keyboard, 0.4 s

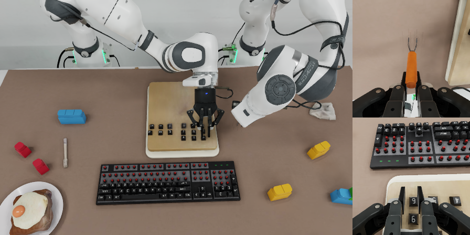R 120 809 514, 3 68 -73, -100 2 -2, 22. L 267 758 583, 5 87 49, -99 -2 14, 14. Camera 876, 2 81 59, 100 -2 0

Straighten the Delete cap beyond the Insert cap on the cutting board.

R> a39 r1 w3 z17 L> r4 x14
